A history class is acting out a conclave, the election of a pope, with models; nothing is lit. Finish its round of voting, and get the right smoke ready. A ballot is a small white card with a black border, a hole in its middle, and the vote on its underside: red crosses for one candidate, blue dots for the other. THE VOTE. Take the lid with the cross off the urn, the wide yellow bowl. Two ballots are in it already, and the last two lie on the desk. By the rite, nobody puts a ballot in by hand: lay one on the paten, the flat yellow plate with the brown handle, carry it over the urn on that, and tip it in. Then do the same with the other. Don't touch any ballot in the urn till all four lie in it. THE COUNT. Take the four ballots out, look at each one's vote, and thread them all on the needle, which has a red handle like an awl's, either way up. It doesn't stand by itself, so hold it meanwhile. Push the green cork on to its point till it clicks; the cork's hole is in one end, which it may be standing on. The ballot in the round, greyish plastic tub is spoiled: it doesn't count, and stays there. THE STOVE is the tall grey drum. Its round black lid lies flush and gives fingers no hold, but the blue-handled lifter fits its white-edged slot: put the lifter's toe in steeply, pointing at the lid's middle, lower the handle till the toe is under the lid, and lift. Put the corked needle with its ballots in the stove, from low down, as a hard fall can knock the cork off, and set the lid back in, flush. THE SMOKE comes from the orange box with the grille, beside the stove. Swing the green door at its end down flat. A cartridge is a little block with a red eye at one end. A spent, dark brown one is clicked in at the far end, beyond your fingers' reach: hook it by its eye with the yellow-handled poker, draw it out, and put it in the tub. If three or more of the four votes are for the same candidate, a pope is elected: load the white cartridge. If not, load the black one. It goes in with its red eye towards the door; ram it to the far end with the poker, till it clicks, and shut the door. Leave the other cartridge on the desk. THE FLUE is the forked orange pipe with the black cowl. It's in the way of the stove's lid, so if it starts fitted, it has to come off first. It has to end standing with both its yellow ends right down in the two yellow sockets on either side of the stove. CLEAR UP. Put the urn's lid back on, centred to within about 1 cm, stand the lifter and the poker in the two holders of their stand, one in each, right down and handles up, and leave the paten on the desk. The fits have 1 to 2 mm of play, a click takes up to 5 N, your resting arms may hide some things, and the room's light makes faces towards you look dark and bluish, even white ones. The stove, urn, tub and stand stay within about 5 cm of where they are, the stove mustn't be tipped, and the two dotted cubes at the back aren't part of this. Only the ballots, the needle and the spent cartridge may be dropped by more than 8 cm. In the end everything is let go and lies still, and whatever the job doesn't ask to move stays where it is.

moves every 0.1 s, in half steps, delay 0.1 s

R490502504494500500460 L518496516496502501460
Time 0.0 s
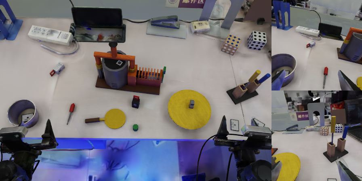C561 R587668323507506600600505493088 L429670319498514599599484504088

R483504508489500500460 L535490533494504503460
R477502511484502501460 L544474546496502504464
R479500512484504501476 L546460553501500504483
R483498511487506501488 L540464547501500501494
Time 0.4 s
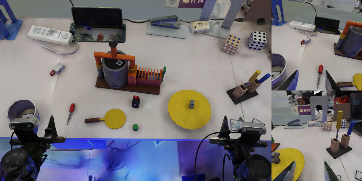C561 R582670325505517598600504494035 L438671326502523597599488500040

R481498512486506503500 L541466549500500500500
R477496514483506502500 L547468552499502501500
R476498512483504502500 L546472548497502503500
R477504511483504502500 L546472548497502503500
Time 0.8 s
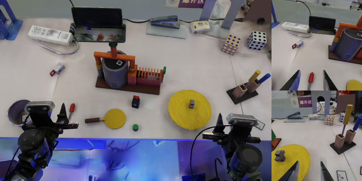C561 R577670327506528596600503493033 L447667335504527596600491498039

R476506512482504501500 L547472552496502501500
R476504512483506502500 L546476548496502501500
R476502512483506502500 L547476549494502503500
R476504512480506502500 L550478549491504503500
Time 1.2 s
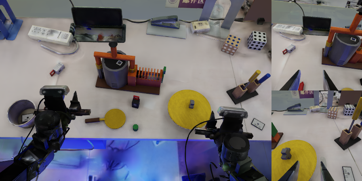C561 R572672330507539592600502492033 L456664344506531595600493496039

R477504511482504501500 L547482546491504503500
R477506511482504501500 L546486545491504503500
R474506511482504501500 L549486548490504504500
R474504511482504501500 L546484545491504503500
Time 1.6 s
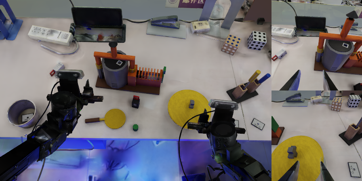C561 R566673332507551586600501491033 L466661354508537592600495493039

R477504511482504501500 L547484543490502504500
R476506512480504500500 L550484546490504504500
R476506509480504500500 L547484543491504505500
R476506507483504500500 L542488540491504505500
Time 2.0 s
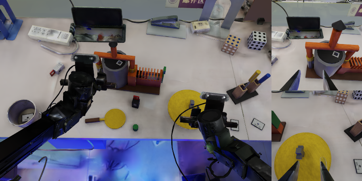C561 R561674335508561579599500490033 L475658363510543590600497490039

R482506504487502501500 L539488535491502503500
R486504503490502501500 L533490529493502501500
R487502504490502501500 L526490522494502503500
R490500504492502500500 L519492517
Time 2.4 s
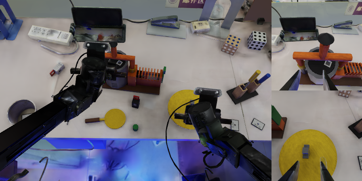C561 R558675336509567574599499489033 L482656369510547588599499489039

R493502501494502500500 L515492513496502501500
R494500500494502500500 L512494513
R494500500 L513494510
R496500501496500501500 L513494510497502500500
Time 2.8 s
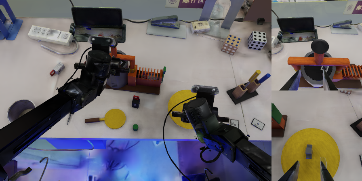C561 R557675336509569572599499488033 L484656372510549587599500488039

R496500501 L514492509
R496500501497502500500 L514492509
R497498500 L510494507
R500498500 L506496503
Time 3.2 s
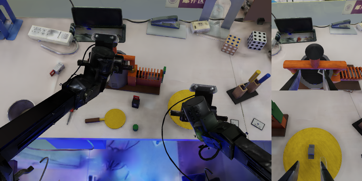C561 R555676336508571570599499489033 L486655374511550586599500487039

L501496501
L500494500
L500494500
L503494500
L500496500
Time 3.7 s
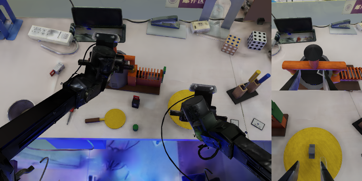C561 R556676337509571570599499488033 L486655374511550586599500487039

hold
hold
hold
R501516513 L503508511
R502528523 L504516524
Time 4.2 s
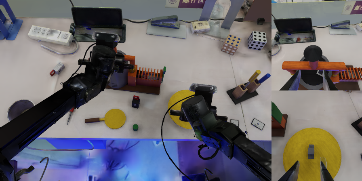C561 R556676337510571570599499487033 L487655374511550586599500487039

R501524518 L504514521
R498520516 L502510520
R498520516500500503500 L505506520
R501524516 L505508520
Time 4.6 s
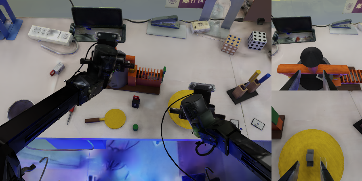C561 R557681341511571570599499486033 L488659377511550586599499488039

R500518511 L501508516
R498516510 L501504516
R497514508 L503504514
R498516510 L503504514
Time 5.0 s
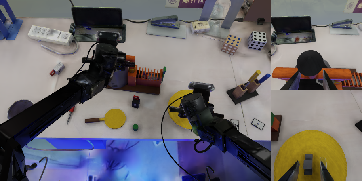C561 R557683343511571570599499485033 L488661380511550586599499488039

R498516510 L503506514
R498514507 L501504513
R497508503 L500500508
R496504501 L501496504
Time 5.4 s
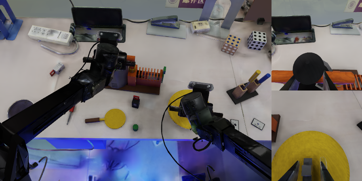C561 R557685344511571570599499485033 L488662381511551586599499488039

R497504500 L501494504
R497504500 L501496504
L500496503
hold
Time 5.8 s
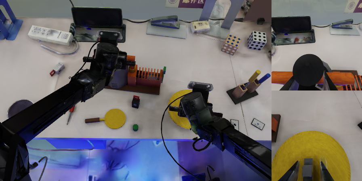C561 R557685344510571570599499486033 L488662381511550586599499488039

hold
hold
hold
R500500500500500500467 L500500500500500503461
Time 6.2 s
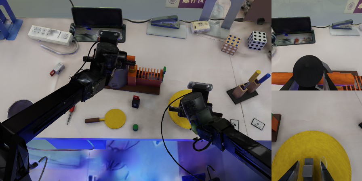C561 R557686344510571570599500486033 L488661381511550586599499487039

R500500500500500500467 L499500501500500503461
R500500500500500500481 L499500501500500500475
R500500500500500500489 L500502500500500500482
R500500500500500500489 L500502500500500500482
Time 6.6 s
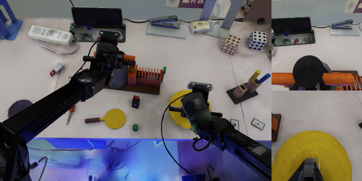C561 R557686344510571570599500486012 L488661382511550586599500487019

R500500500500500500489 L500500500500500500482
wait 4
R501478501 L500484500
R504456504 L501466499
R519450526 L496444499499502501490
R534456547 L489430497499502504490
R546466556 L476426495496506507490
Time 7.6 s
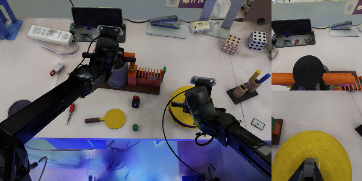C561 R560679348510571569599500486012 L488654382511551585599501486019

R546470556 L468430495494508508490
R539470552 L468442492491508508490
R537468550 L461456491488512514490
R541466552 L451466489486516517490
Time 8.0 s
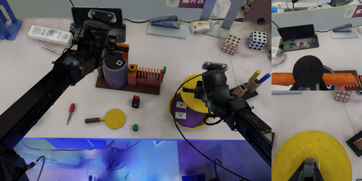C561 R569675358510572569599500486012 L482643382512555582598505482019

R539470546504498499490 L449474491486516517490
R539472549 L442482489483518519490
R537470556 L437490489480522522490
R530472546 L452502491484518518490
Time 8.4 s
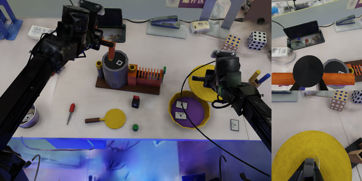C561 R577671367511571569599499485012 L470638382514564576595514471019

R523482544 L448514489483518519490
R520492553 L444516490480524522490
R515492544 L451510492484518518490
R502502540 L446516490483518519490
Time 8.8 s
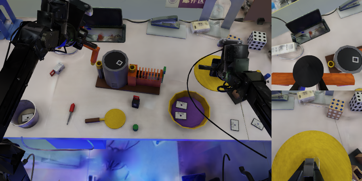C561 R582670375511572569599499485012 L458640381511573567589522461019

R489510544 L448522489480524519490
R488510537 L452520491483520517490
R484510529 L448526489483518517490
R481510529506500500490 L448528489481522518490
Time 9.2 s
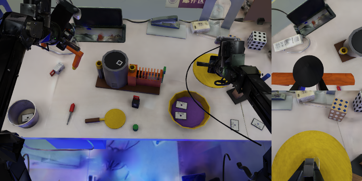C561 R580675380510573568599499486012 L449643381510580559582527449019

R482508528506500500490 L455524491484518515490
R483508522506500500490 L448530489481518518490
R481508521507502502490 L445532489481522521490
R481506518507502502490 L451530489483518517490
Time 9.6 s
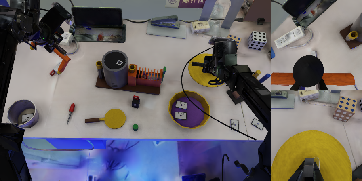C561 R577680384510572568599498487012 L439649380506587549572530437019

R483508514506502500490 L446534488483518517490
R486510514 L444534490481520518490
R486508514 L449532491483518517490
R486508511 L444538488481518518490
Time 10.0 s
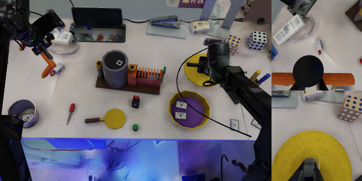C561 R574683385510572568599498488012 L428655380501592540562530428019

R486508511 L444538488480520519490
R486506511 L448534489481518518490
R487506510 L444540488481518518490
R488506511 L444540488481520518490
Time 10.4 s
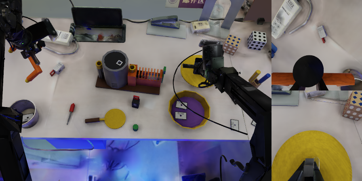C561 R571686386510572569599498488012 L417662379494595531550529419019

R491506511 L446536490481518518490
R491506508 L445540489481516518490
R494504508 L444542488480518519490
R494504508 L445538489481518518490
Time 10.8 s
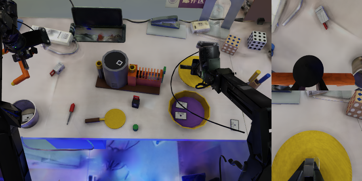C561 R570689387510572569599498488012 L407669379486597522538526411019

R494504508 L441542490481518518490
R496504507 L442542489481518518490
R496504507 L445540492484516518490
R497504506 L444544493481516518490
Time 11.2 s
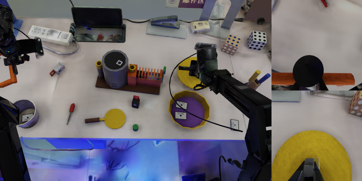C561 R569692387510572569599498487012 L396678378477596514526520406019

R496502507 L441544493481518518490
R497502506 L442542492481518518490
R497500506 L439542492483518519490
R500502506 L439546495481518521490
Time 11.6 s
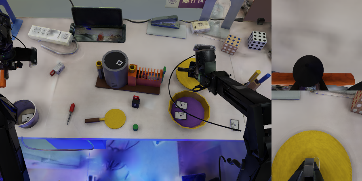C561 R569694387510572569599498487012 L385686377467594508514513402019

R498500507 L442546495481516518490
R500500506 L448544492483514517490
R500500506 L456538492486514514490
R500500506 L465532495487512512490
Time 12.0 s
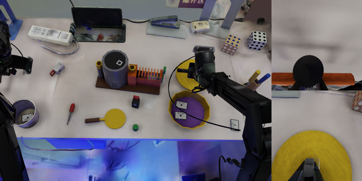C561 R569696387510572569599498487012 L375695377459591502504504400019

R500500506 L476530495491508508490
R500498506 L487526493494504506490
R499500504 L492522494
L494506497
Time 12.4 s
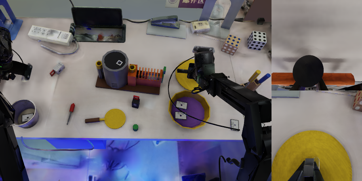C561 R569696388510571570599499487012 L372702377456590501500501400019

L496502496
L497504494
L499508493
L497508494
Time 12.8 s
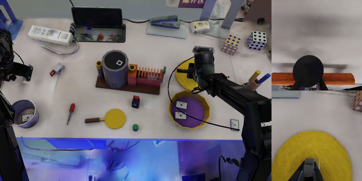C561 R568696388510571570599499487012 L372703377455590502500502400019

L499510493
L499504493
L499498493
L502496493
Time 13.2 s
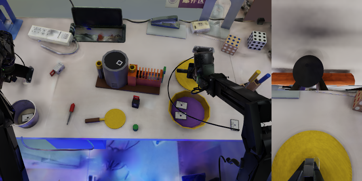C561 R568696388510571570599499487012 L372705377454589501500501400019

L502496493
L502496493
L503496494
L502496493
L503496494
L500496497
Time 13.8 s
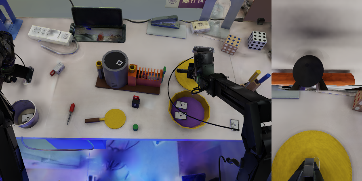C561 R568696388510571570599499487012 L372705376455589501499500400019

hold
hold
hold
hold
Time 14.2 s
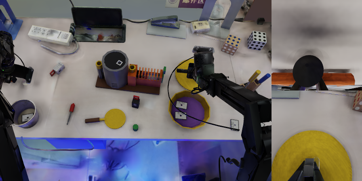C561 R568696388510571570599499487012 L372705376455589501500500400019

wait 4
R500500500501500501540 L500500500499500501521
R500500500501500501540 L500502500499500501521
R500500500499500501537 L501502499499500501517
R501500499499500501518 L503506497
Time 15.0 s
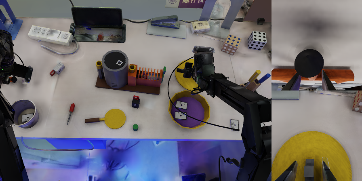C561 R568696388510570571599499486052 L371704377454589501500501400038

R501500499499498501505 L501506499
hold
hold
hold
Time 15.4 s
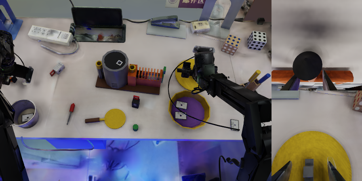C561 R569696388510570570599499487056 L372704376455589500500500400038

hold
hold
R499484490 L508480500
R498468480 L517458500
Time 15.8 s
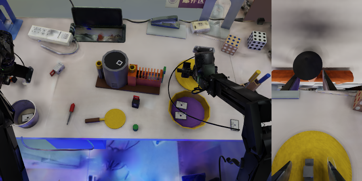C561 R569696388510571570599500487056 L372704376454589500500500400038

R499454470499502501500 L528440492500500494500
R502454462 L537432484500500489500
R514464448493506501500 L551436476500500480500
R521472441489508503500 L559442469501498475500
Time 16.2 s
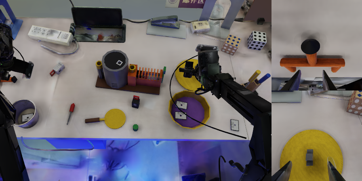C561 R569687381509571569599500486056 L378692375459591501499501400038

R522480448489508503500 L553458471501498475500
R527482447487508504500 L559470469501498472500
R527482441486508505500 L566478465501498469500
R524484447487506504500 L566482467501498469500
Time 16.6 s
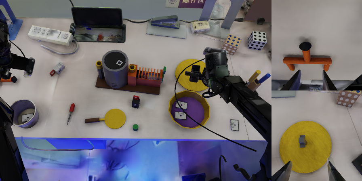C561 R574682371511576564598501482056 L387686370474596501501501400038

R527486447487508504500 L568488470502498468500
R529488441486508505500 L576494466501498466500
R527488447486508505500 L566494470502498470500
R528490445486508505500 L567494472503498469500
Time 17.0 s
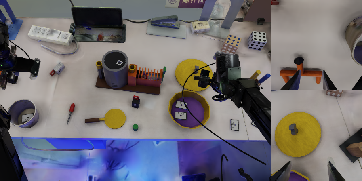C561 R579678362512581558597502477056 L399684364491600501502501400038

R532492441483510505500 L573498469503498466500
R529492447486508505500 L564498474503498469500
R532496447484508507500 L567500477503498469500
R535496444483510508500 L573504472503498466500
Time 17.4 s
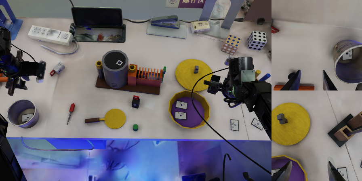C561 R585676352511586550596504472056 L410685358508600502503502400038

R535498450483508505500 L567502474503498469500
R536502451481508507500 L568502476505498468500
R542504451480510508500 L573504472505496465500
R540504456481508507500 L567504474502498468500
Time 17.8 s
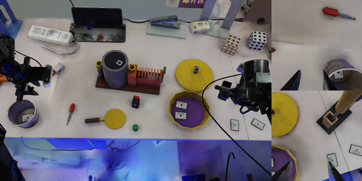C561 R593675343511591540593505464056 L422686352526596503505502400038

R540510458481508507500 L568502476503498466500
R546516461480508508500 L573506472504498463500
R543518467481508507500 L567504474503498466500
R543526473479508507500 L568504476503496466500
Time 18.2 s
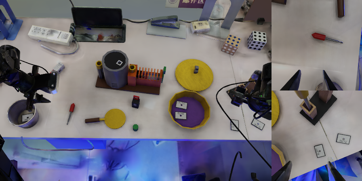C561 R602677336509595529590504457056 L433688347543590504506501400038

R549534475477510508500 L574506473505496465500
R544532480480508508500 L568504476502498468500
R543536484481508510500 L568504476503498466500
R545540490481508510500 L573506472504496463500
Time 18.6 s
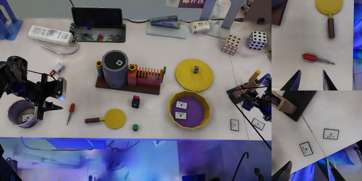C561 R611683332506598517587503451056 L444690342558582506508502400038

R541540491483508508500 L567504474503496466500
R534536495486506505500 L560502481503498469500
R528530501487504504500 L554502484503498472500
R524530502489504505500 L550502483502498473500
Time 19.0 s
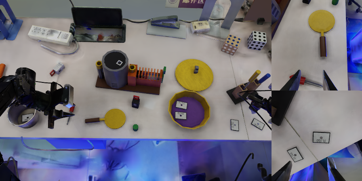C561 R618690332503600508584502446056 L454693337570571508510501400038

R518524499490504504500 L541498485502498476500
R514518497491502503500 L533494491502498479500
R511516497493502501500 L528494492502498482500
R509514497494502503500 L526494492502500484500
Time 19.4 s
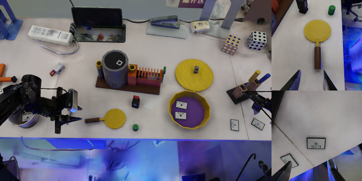C561 R621693332501600504583501444056 L459694335576565509511501401038

R509514497494502503500 L523496492500500486500
R508512500 L523496492500500486500
R507512499494500503500 L521494491500500486500
R508512500 L523494492500500486500
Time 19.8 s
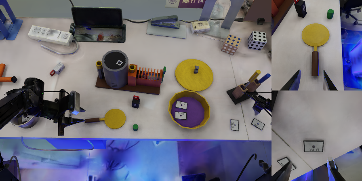C561 R623695333500600502583501443056 L462695333578562509511501401038

R506510497 L519492493500500486500
R500506497 L513492496500500489500
R499504499 L509490497500500492500
R499504499 L507492496499500493500
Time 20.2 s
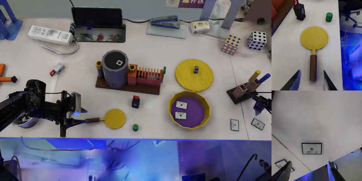C561 R624696333500600502582501443056 L463695333580560510511501401038

R500504497 L507492496499500493500
L507492496499500493500
L506492497
L504496499
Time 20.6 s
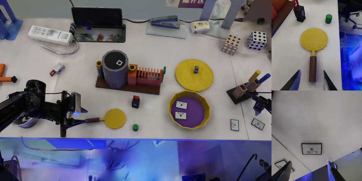C561 R624696333500600501583501444056 L464695333581558510511501401038

hold
hold
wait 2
R500516500 L507516502
R499532499 L515530505
